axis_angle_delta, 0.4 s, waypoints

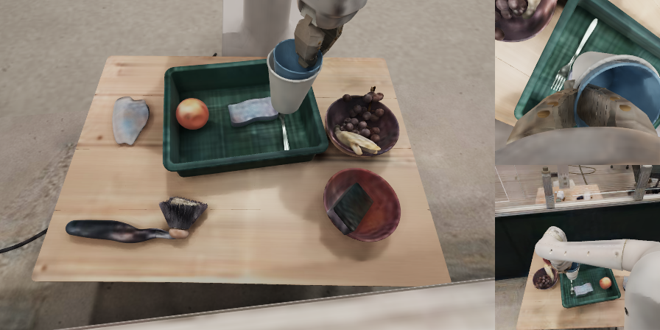R 569 20 194, 10 -14 -98, 58 -80 17, 12. Camera 947 -101 549, -44 1 -90, 3 100 0

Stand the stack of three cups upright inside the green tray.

position: 2.6 -4.4 -2.4; rotation: 0.03 -0.04 -1.00 2.0; gripper: 0.8
